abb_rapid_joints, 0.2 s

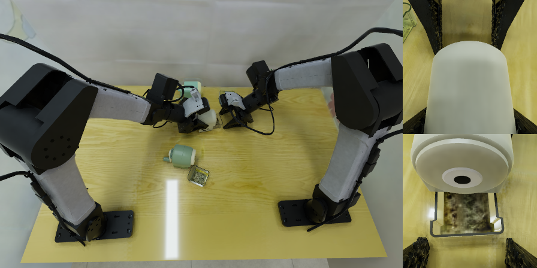R joints 17 118 68 -32 -46 -78, 326 -85 16, -11 71 -70, 99 14 0, 60. L joints -31 111 54 8 38 36, 312 -6 42, 10 -80 -59, -99 -13 0, 49. Camera -36 39 609, 46 -5 -89, -6 -100 3
T_ROB_R: MoveAbsJ [16.8,118.1,68.4,-31.7,-45.7,-78.2], vmax, fine, tool0;
T_ROB_R: g_MoveTo 59.9;
T_ROB_L: MoveAbsJ [-31.3,111.1,53.7,8.4,38.4,35.8], vmax, fine, tool0;
T_ROB_L: g_MoveTo 48.8;

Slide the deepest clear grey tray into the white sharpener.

T_ROB_R: MoveAbsJ [16.9,118.2,68.1,-31.5,-46.4,-78.4], vmax, fine, tool0;
T_ROB_R: g_MoveTo 60.4;
T_ROB_L: MoveAbsJ [-31.4,110.9,53.7,7.5,37.4,35.4], vmax, fine, tool0;
T_ROB_L: g_MoveTo 42.0;
